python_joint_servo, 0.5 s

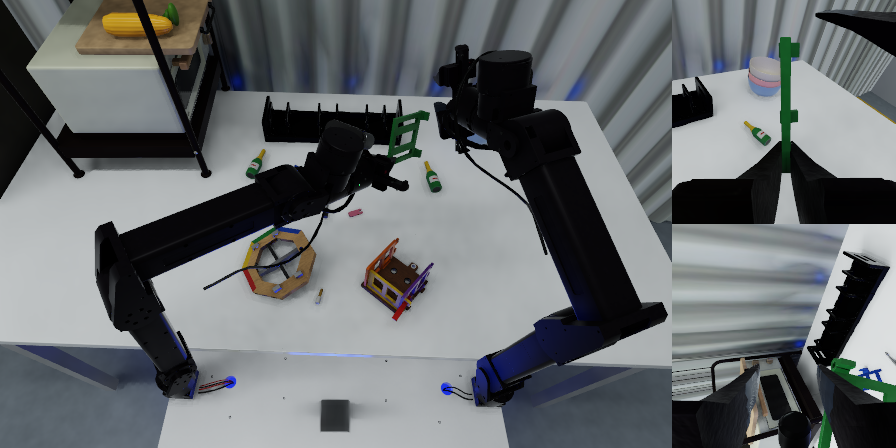R joints 20 88 109 -44 2 87, 405 -164 419, 88 29 -38, -34 -19 -92, 44. L joints -52 94 89 -14 -9 -17, 333 -89 318, 67 -66 -35, -62 -75 24, 6. Camera -171 4 853, 56 1 -83, 2 -100 1
right.servo_j([0.354, 1.535, 1.901, -0.775, 0.037, 1.521])
right.gripper.move(0.044)
left.servo_j([-0.916, 1.642, 1.558, -0.241, -0.163, -0.292])
left.gripper.move(0.006)

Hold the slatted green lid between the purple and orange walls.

right.servo_j([0.356, 1.526, 1.903, -0.796, 0.037, 1.522])
right.gripper.move(0.045)
left.servo_j([-0.872, 1.725, 2.114, -0.907, -0.477, 0.176])
left.gripper.move(0.000)
